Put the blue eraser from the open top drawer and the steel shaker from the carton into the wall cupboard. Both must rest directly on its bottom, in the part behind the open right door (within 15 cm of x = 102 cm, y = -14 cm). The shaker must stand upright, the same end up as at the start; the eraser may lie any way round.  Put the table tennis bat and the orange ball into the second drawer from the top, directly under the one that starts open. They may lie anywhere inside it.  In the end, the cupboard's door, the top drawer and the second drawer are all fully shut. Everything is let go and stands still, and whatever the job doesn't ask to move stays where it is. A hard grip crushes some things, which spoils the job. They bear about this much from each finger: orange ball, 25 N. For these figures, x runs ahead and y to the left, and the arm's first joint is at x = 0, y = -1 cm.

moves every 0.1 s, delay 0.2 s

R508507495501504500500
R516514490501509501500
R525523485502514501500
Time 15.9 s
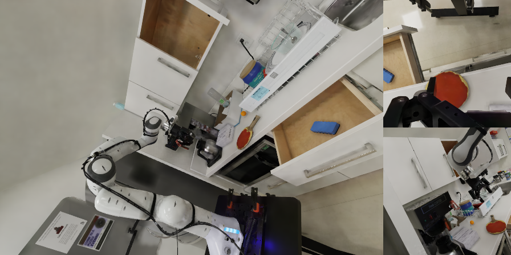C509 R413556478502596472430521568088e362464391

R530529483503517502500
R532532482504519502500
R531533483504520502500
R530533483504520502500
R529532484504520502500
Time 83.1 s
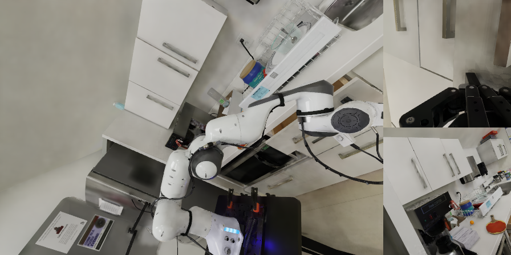C509 R552670404532571563532429563000e443548380

R521500530
R519500526
R516500519
R514500516
R513500513
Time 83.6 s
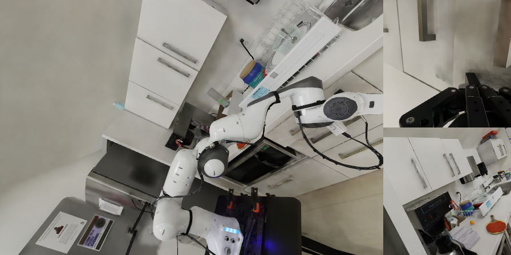C509 R558670415532570564532429562000e442555385

R512500511
R511500511
R510500511
R510499511
R510499511
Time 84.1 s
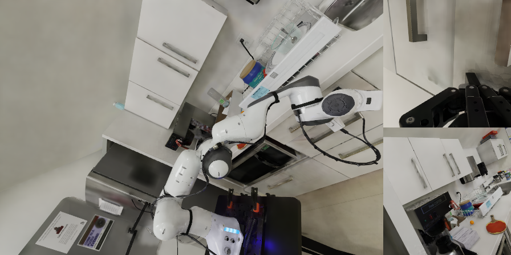C509 R560670419532570564532428562000e442559387

R510499511
R510499511
R510499511
R509499509
R507498509
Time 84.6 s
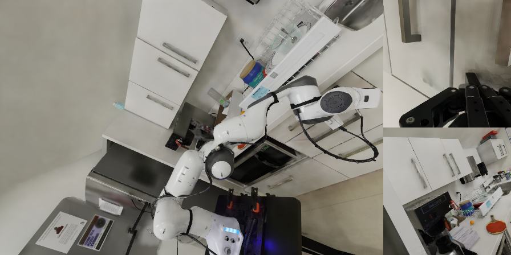C509 R562671421532570563532429562000e441562388

R506497510
R506496510
R505496511
R505496511
R505496511
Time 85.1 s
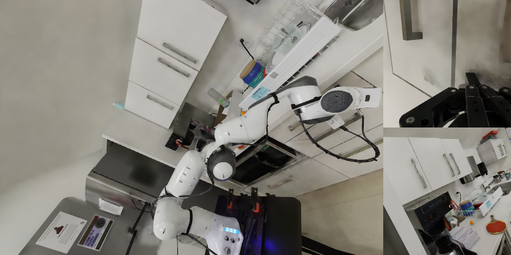C509 R562671421533571563532429563000e441563387

R505496511
R499497501
R492497491
R483499480
R475499469
R467502469501501500514
R461504475501501500507
R457509492500501501514
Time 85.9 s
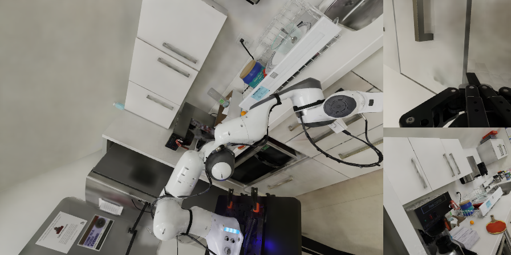C509 R558674414533571563532429563002e442560386

R455514506499501502505
R455517515497501502517
R456518517497501502509
R458519518496501501515
R460520518497501501507
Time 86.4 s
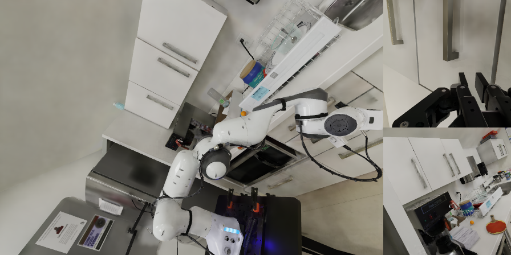C509 R545683415532572562534431564026e443554384

R468521521497501501509
R476523523
R487525525
R495528526
R503526521
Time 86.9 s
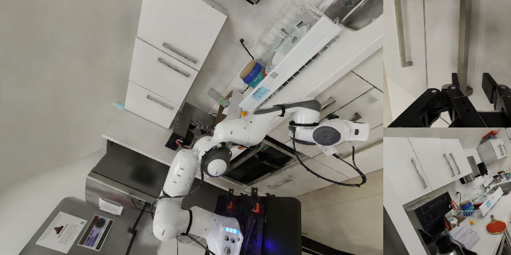C509 R534693424529574560535433566036e442556388

R509522516499503499500
R511515508500504499500
R511508502500504499500
R509504497500504499500
R507501496500504500500
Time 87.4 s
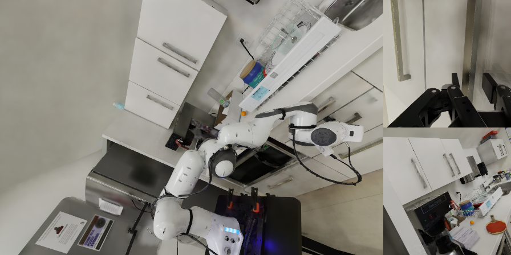C509 R533700431529574560533433567036e441563392

R505501496500504500464
R504501497500503501464
R503501497500503501467
R502501498500502500476
R501500499500501500483
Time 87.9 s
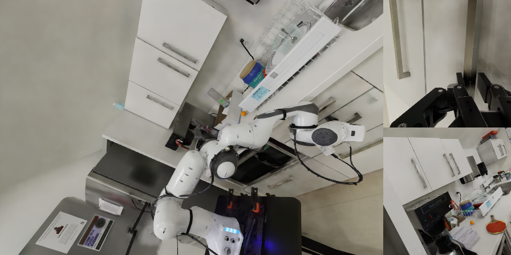C509 R535700430530574559535433566017e440564392

R501500499500501500483
R498500492500501500483
R494500484
R487500472
R481500460
R475500448
R470500439
R468500434
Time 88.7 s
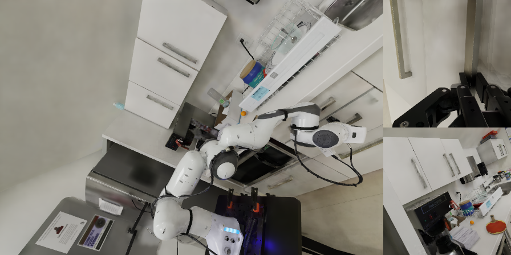C509 R533700427531574560535432565017e441563389

R467500432
R467499432
R467499433497501500490
R468499434497501500490
R468499435497501500490
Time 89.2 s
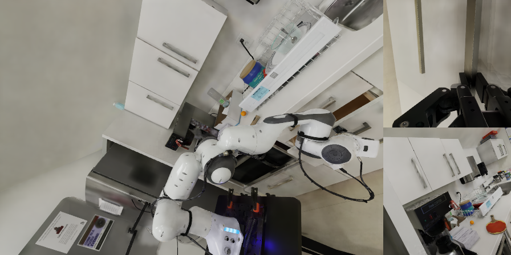C509 R525700411531573561535431564017e442556379

R469499435497501500490
R469499436497501500490
R469499436497501500490
R470499436496501500490
R470499437496501500490
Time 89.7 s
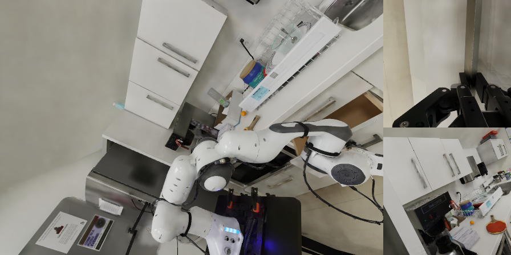C509 R516700395530573562535431564017e442551369

R470499437496501500490
R470499437497501500490
R470499437497501500490
R470499437497501500490
R470499437497501500490
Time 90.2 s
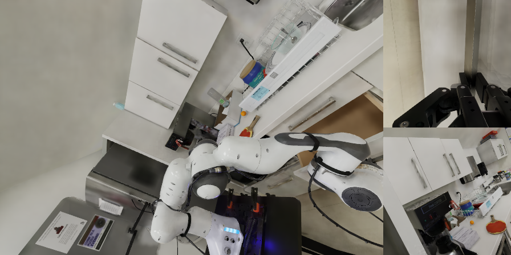C509 R507700379531573561535431564017e440548361

R472499440497500500490
R473499443497500500490
R477499450497500500490
R480499457497500500490
R486498468497501500490
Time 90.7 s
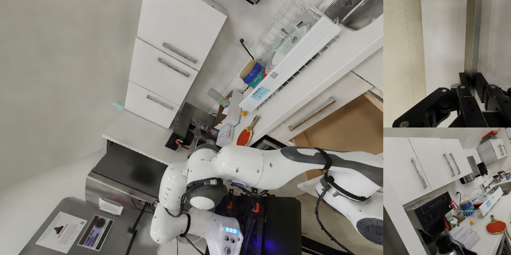C509 R499700363531573561535431564017e438547354

R491498477497501500490
R495498484497500500490
R496498488497500500490
R497498488497500500519
R497498488497500500519
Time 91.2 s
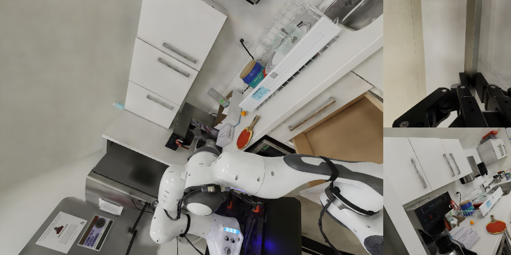C509 R496700358531573561535432564017e436547351

R496498488497500500519
R496497492498500500512
R493487492
R490477488
R489455490
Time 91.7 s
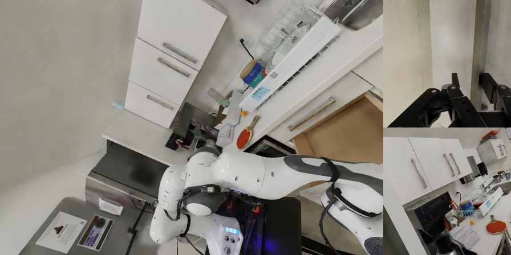C509 R496701354531575558536434566036e436545351

R489435495
R492419506
R493411516502497500500
R490431519502497501500
R490433527501498502500
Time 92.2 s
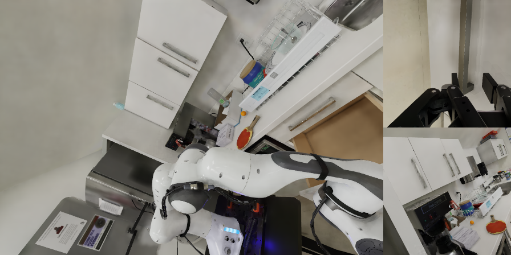C509 R498684349533576556535435567036e435532351

R491434534500498502500
R495430540498498502507
R500425543496499502507
R502423545495499502509
R502423547494500502500
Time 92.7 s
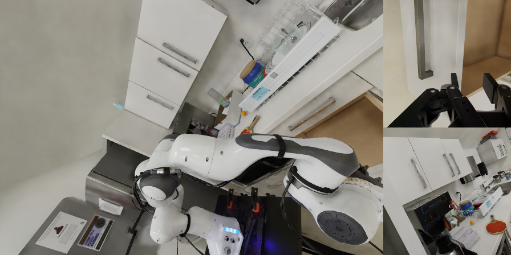C509 R501661356533576555534435569044e430511357

R501425546494500502507
R499427545494500502500
R498429543494499502507
R498432541494499502500
R496443534495500502505
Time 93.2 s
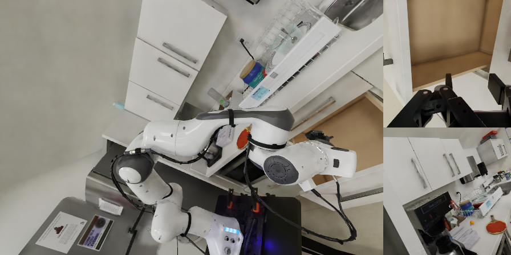C509 R508635371534580549534441573051e422492370

R494454528496500502500
R490473518
R487487510
R487497505
R487501503
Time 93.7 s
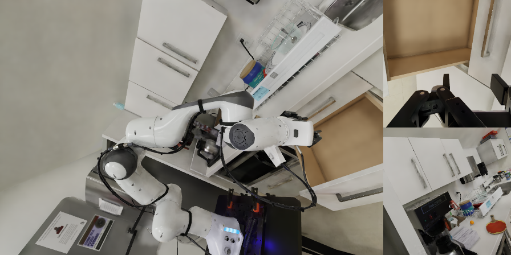C509 R511619380535582545533444576056e413482377

R489501503
R490500503
R492499503
R495498503
R497497503
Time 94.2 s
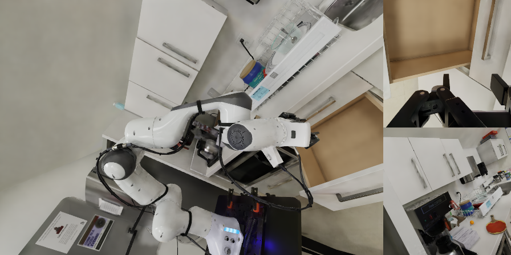C509 R509619380533583545534445576056e412481377

R499498503
hold
hold
hold
hold
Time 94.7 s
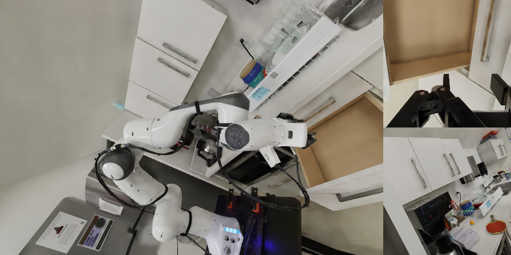C509 R508619381532583545534445576056e411481378

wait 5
Re501501500
R500502502e501501501
R499502505500499502500e502501502
R497503509499498503500e502501504
R496504513498497505500e502501505
R495505516498497506500e502501507
R494506518497497507500e502501509
R493506520496497508500e503502510
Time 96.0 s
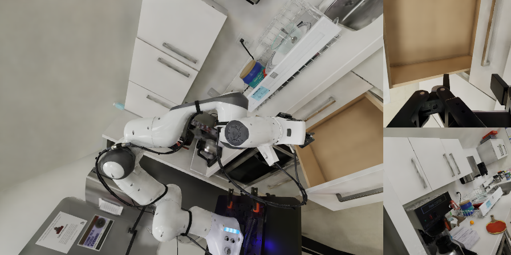C509 R507619384528585544534448578056e411481379

R492507522495496509500e503502511
R491508523494496510500e503502513
R491508524492496510500e503502514
R491508525491497510500e502502515
R491508525490497509500e502502516
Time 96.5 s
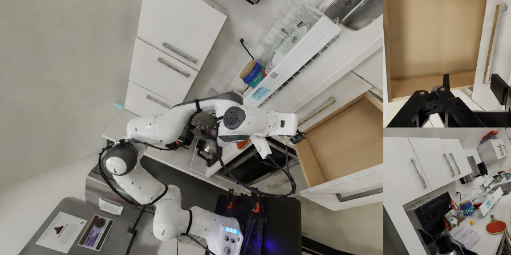C509 R503621393515591540535458583056e411481383

R492508525489497508500e502503517
R492508525487497507500e502503518
R493507526486497506500e501503519
R493507526484497505500e501503520
R494507527484497504500e500504521
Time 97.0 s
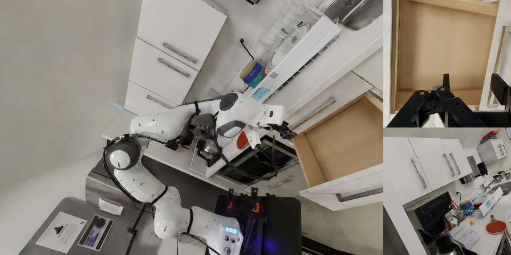C509 R498623403502596526534474590056e411481390

R495506527483498502500e500504521
R497505528483498500500e500504522
R498505528483498498500e499504522
R499504529483498496500e498505523
R501503530483498494500e498505523
